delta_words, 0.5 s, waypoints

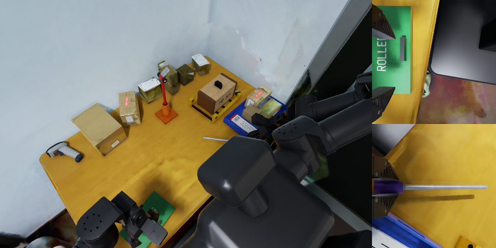R 324 950 533, -42 91 6, 15 0 99, 22. L -148 873 105, 7 100 -5, -60 0 -80, 80. Camera 1002, 0 83 56, 100 0 0

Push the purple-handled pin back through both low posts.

R right 21 up 6 near 6 cw 10 tipleft 1 close 22 L left 14 up 23 near 10 tipaway 0 close 1
